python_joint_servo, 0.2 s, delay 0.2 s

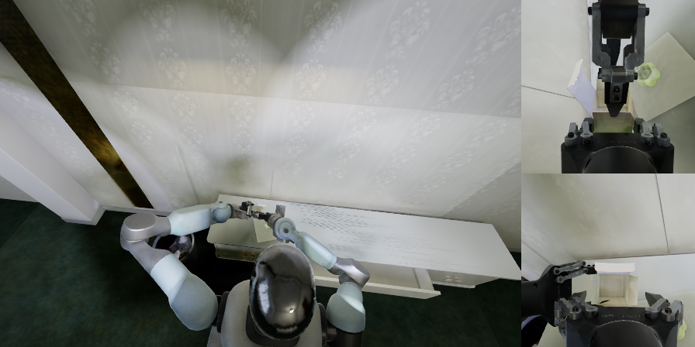R joints -18 66 -27 110 103 -25 62, 526 87 470, 59 45 -67, 21 -88 -42, 94. L joints -37 -34 90 -104 -24 15 14, 555 122 437, 51 -46 -73, -78 10 -61, 57. Camera -76 48 1556, 63 4 -77, 10 -99 3
right.servo_j([-0.311, 1.146, -0.480, 1.913, 1.796, -0.431, 1.088])
right.gripper.move(0.094)
left.servo_j([-0.642, -0.595, 1.568, -1.820, -0.427, 0.256, 0.246])
left.gripper.move(0.057)

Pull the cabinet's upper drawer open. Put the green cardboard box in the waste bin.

right.servo_j([-0.288, 1.151, -0.518, 1.891, 1.793, -0.399, 1.074])
right.gripper.move(0.053)
left.gripper.move(0.052)
